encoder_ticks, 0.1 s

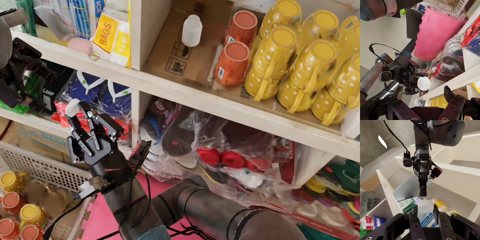R joints 125 -72 128 -252 -90 136, 400 159 137, 79 55 26, 26 -68 68, 36. L joints 89 -92 83 -63 -137 88, 412 210 182, -22 -73 -65, 94 1 -34, 88. Camera 8 -2 854, 48 -6 -88, 3 -100 8
3468,1231,3509,-819,1030,3591,36,3061,1003,2987,1328,492,3044,88

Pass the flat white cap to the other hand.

3467,1231,3509,-818,1030,3590,0,3050,996,3008,1301,488,3027,77
